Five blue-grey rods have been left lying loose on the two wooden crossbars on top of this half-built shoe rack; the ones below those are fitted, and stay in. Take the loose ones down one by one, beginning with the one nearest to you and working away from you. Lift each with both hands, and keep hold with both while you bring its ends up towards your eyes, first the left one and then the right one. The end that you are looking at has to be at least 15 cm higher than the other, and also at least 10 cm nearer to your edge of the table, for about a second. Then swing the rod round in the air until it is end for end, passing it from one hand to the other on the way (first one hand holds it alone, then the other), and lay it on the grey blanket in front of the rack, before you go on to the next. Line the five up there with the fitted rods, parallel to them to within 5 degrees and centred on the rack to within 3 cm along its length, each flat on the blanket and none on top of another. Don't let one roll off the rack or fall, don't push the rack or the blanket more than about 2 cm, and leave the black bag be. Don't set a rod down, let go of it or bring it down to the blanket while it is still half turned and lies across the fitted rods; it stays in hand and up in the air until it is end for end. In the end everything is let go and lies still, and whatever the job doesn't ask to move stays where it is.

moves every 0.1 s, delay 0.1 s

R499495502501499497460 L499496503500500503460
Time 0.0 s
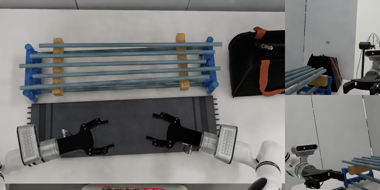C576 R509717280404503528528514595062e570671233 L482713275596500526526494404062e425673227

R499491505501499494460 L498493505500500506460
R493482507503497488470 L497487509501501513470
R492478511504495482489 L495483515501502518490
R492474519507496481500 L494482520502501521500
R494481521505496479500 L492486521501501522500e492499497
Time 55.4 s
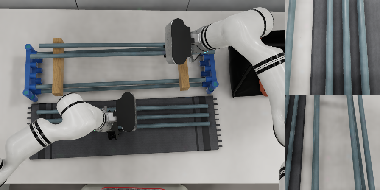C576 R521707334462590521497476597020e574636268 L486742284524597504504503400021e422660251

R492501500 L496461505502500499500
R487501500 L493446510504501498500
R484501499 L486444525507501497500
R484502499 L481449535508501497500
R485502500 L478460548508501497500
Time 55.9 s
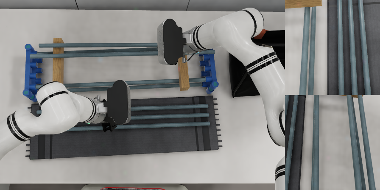C576 R516708334462590521497476597020e571636268 L483720290529595511504510401021e417654255

R486501500 L478470555507501497500e492483509
R488501499 L478481561506500497500e500487510
R489501499 L483489560505501496500
R491501500 L486494556504500497500
R492500500 L489497551504499498500
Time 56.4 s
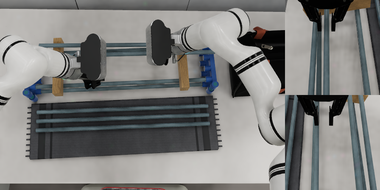C576 R510709334462590521497477597020e567636269 L473709319535592520502521402021e415645261

R495500500 L495498535503500498500
R497500500 L498498522
L502498509
L503498503
L503498500
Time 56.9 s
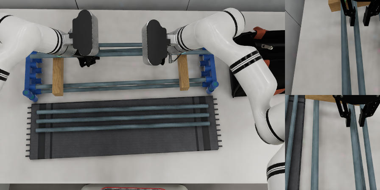C576 R508709334462590521497476597020e566636270 L470709333536590523503524403021e419641266

L502498500
L502498500
L502498500
L501499501
hold
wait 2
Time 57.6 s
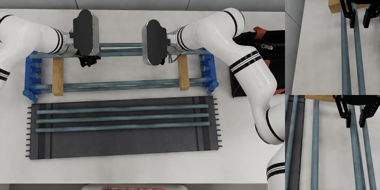C576 R508709334462590521497476597020e566636270 L471709333537590523503524403021e419641266

hold
R500505501 L500505501
R501510502 L499509502
R500514502 L499513502
R500514503 L499515503
R499512502 L500514502
R498509502 L501511502
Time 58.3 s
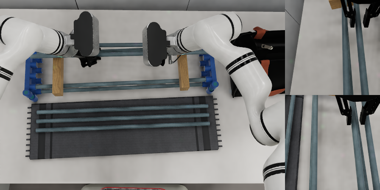C576 R509714335462590521497476597020e564638270 L471713334537590523503524403021e420642266

R498506501 L500508501
R498503500 L500505501
R498500500500500501480 L500503500500500500480
R498499500500500501479 L500501500500500500480
R499499500500500500488 L499501500500500500489
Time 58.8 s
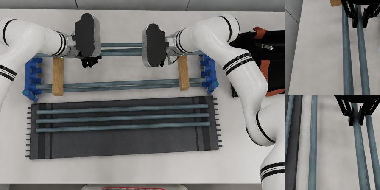C576 R509717336462590521497476597012e562638269 L471716335537590523503524403012e422643266

R499500500500500500488 L499501500500500500489
R499500500500500501488 L499501500500500500489
R499489498 L500490498
R500478497 L500479497
R500464491500497505490 L500459487500497505490
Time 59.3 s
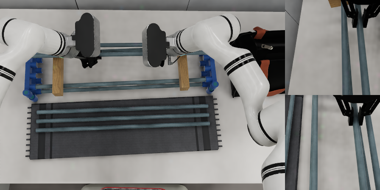C576 R509714335462590521498477597012e564638269 L471714334537590523503523403012e421641266

R501455483500494509490 L501444476500494509490
R502458475498492513490 L504441466500494513490
R502465470497490516490 L505444459499492516490
R501473471497490516490 L506452461499492516490
R500478474497490516490 L507457465498492516490e537469519
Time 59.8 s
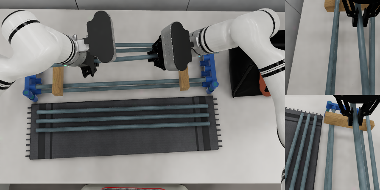C576 R509697325446583514489477597012e576637266 L472691319518595524512522403012e420632270

R499485483497493511490 L505470477498495511490e530474513
R500490490497496506490 L505480487499498507490
R500495496499498502490 L502490495500499503490
R500498499 L501496499
hold
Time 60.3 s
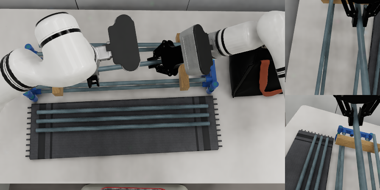C576 R508690318431572504483478596012e581639264 L474677309500597523517522404012e431621275

hold
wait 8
R502499498500502498490 L500501501500502498490
R503497498501504495490 L499503502501504495490
R504493496503508490490 L498507505502507489490
R505491494504511486490 L497510508503511485490e456518483
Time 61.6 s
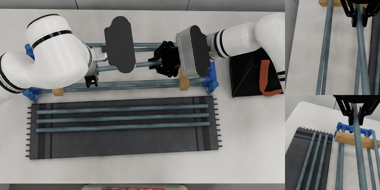C576 R509689317434575506485478596012e582638263 L474677309503597523515523404012e429622274

R505489493504512484490 L497512509503512482490e455522477
R503487493503512483490 L497512509502511482490
R501486493503511482490 L499513508500511482490
R500485492502511482490 L499513509499512481490
R498485492501511483490 L501513508498512481490
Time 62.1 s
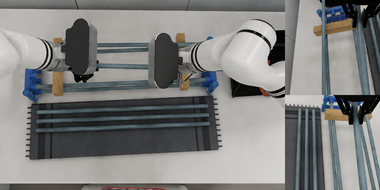C576 R511683313466591522504478597012e579628267 L474683314540589521496525403012e410634264

R497486491500511483490 L502514507497511482490
R495488491498510484490 L502513505496510485490
R494489492498508486490 L503512504496508486490
R495492494499505491490 L502508502497506491490
R496495495499503495490 L501506500497503495490
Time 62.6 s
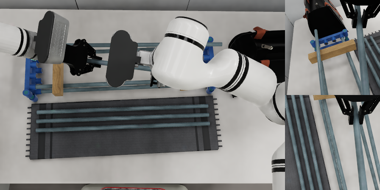C576 R511678309497597524517477596012e561616275 L475688318567574507484524404012e410639261

R497498497499502498490 L500504500
R497500498 L499503500
R498500499 L498502500
R498500498 L498502499
R498500498 L499502499
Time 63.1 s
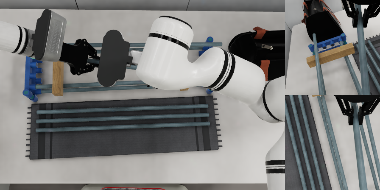C576 R510677309501597523518477596012e556614275 L476689318570572504483522404012e411639263

R498500498 L499502500
R498500499 L499502500
R498500499 L498502500
R498500499
hold
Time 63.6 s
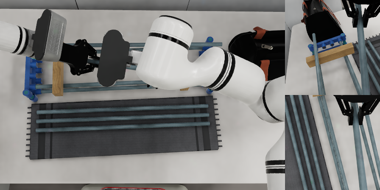C576 R510677309501597523518477596012e556614275 L476689318569572504483522404012e411639263

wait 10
L500500500500500500514
L500500500500500500511
L501499500500500500509
R502500502 L502498498
R502500502 L502498498
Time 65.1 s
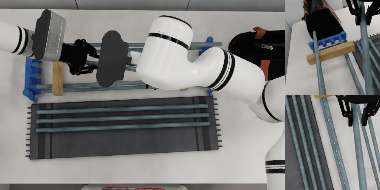C576 R509677308500597522518478596012e556614275 L475690318569572504483522404022e411639263

R502500502 L501499499
R501500502 L498491498500501500506
L494483496500501500506
R501502499498505501490 L489472496497493500500
R500504496497509503490 L484468494492487500500
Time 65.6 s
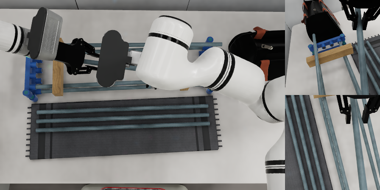C576 R510677308501597522519478596012e556614275 L474685317569572504485521403027e410637263

R497506493495515505490 L486477495490484501500
R496508491494520506490 L491486498490483501500
R495508490494521507490 L496492499490484501500
R495509490494521508490 L498495500490483501500
R494509491494521509490 L501498501490483501500
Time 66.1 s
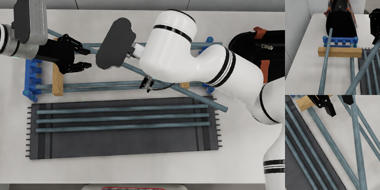C576 R508680305496599515551489585012e556617275 L470675315566574511515501401027e404635260

R492509491495520509490 L503500501489483501500
R491509492496520509490 L506502502489483501500
R491509493497520510490 L509502503490483501500
R490509495498520510490 L512503503490483501500
R489510495498521510490 L513504503490483501500
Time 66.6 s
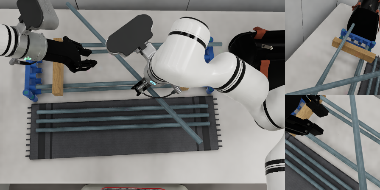C576 R504684301484598512580505560012e560625274 L472676316560578516547481414027e405635260

R488510496499521510490 L515504503490484501500
R488509496499520510490 L516505504489484501500
R487509497500520511490 L516505504489483500500
R487509499501520511490 L516506503489483500500e518503510
R486510500502520510490 L516508502489483501500e519504510
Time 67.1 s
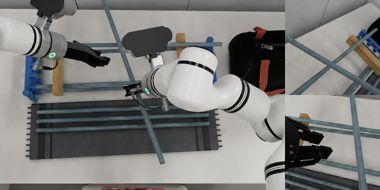C576 R498689300472594521594523525012e564636270 L479679318553583517572466440027e411634264

R486510500503520510490 L517509500489483501500
R485509500504520510490 L516510500489483501500
R486510502504520509490 L515511500489483501500
R486508502504517508490 L517517499490485501500
R488507502504514507490 L518522498492488501500
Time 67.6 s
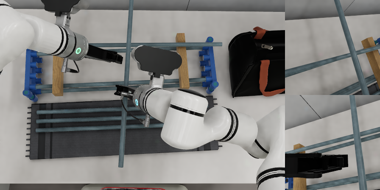C576 R492693301468586539592538491012e562647265 L486684318546587516587458475027e419636268

R493504501502507504490 L517522498496494500500
R497501499 L515520499
Re504493504 L509515499
Re505492505 L505510498
L502505500500500500473
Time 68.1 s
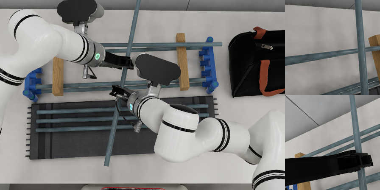C576 R489695301467584544589543484012e561650263 L493693317545588515589458484027e425640268

L501502500500500500473
L500501500500500500485
L500500500500500500489
L500500500500500500489
L500500500500500500489
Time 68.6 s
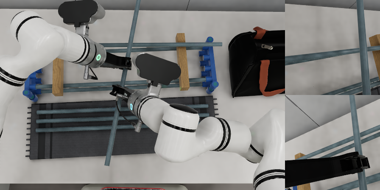C576 R489695302468584544589543484012e561650263 L493694317545588515589458484012e425640268

hold
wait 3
R499500500500500500514
R499500500500500500508
R500501500500500500506
R502501500
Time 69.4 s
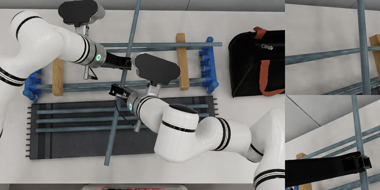C576 R489694302467584544589543484020e562649263 L493694317545588515589458484012e425640268

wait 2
R507494500
R513487500
R528479503501498499500 L499500493500506500490
R540473505502495497500 L498500487500513500490
R542477511505490494500 L496500480499518500490
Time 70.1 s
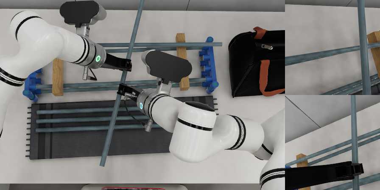C576 R496688301466584543590542487020e567647264 L493694316545588513588458478012e425640268

R536483514507484493500 L495500477499521500490
R531488518507482493500 L494500476500522500490
R529490522507482492500e527490493 L494500476500523500490
R525493525507483492500e520492494 L494502476500523501490
R520496526507483493500 L495503478501523502490
